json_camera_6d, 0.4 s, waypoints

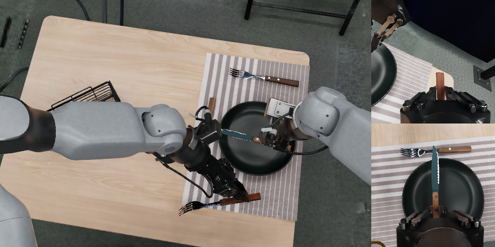R 207 47 1252, -23 24 94, 26 -92 29, 12. L 146 177 1167, 66 56 50, 1 65 -76, 15. Camera 1285, 0 -33 -95
{"right": {"position": [0.207, 0.047, 1.252], "rotation": [-0.939, -0.311, -0.149, 0.259, -0.920, 0.293], "gripper": 0.012}, "left": {"position": [0.146, 0.177, 1.167], "rotation": [0.754, -0.503, -0.423, 0.013, 0.654, -0.756], "gripper": 0.015}}

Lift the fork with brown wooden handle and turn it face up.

{"right": {"position": [0.193, 0.142, 1.231], "rotation": [-0.950, -0.261, -0.170, 0.200, -0.929, 0.311], "gripper": 0.000}, "left": {"position": [0.114, 0.163, 1.157], "rotation": [0.626, -0.730, -0.273, 0.081, 0.409, -0.909], "gripper": 0.000}}
